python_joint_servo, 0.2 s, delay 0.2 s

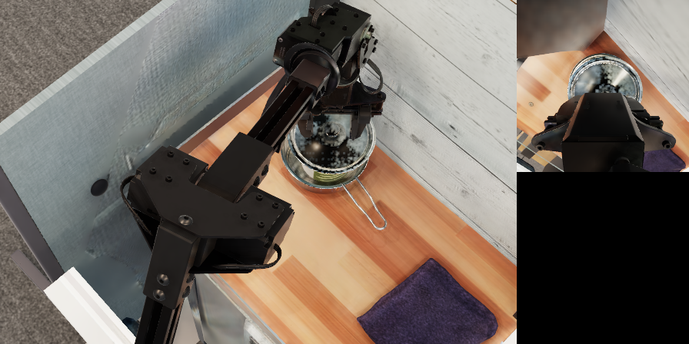R joints 22 30 -9 0 71 -27, 365 147 90, -1 -1 -100, 74 -67 0, 39. Camera 17 -147 852, 30 35 -89, 76 -65 0
arm.servo_j([0.382, 0.524, -0.153, -0.006, 1.234, -0.471])
arm.gripper.move(0.039)

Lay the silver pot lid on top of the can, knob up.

arm.servo_j([0.414, 0.334, -0.070, -0.006, 1.313, -0.443])
arm.gripper.move(0.040)
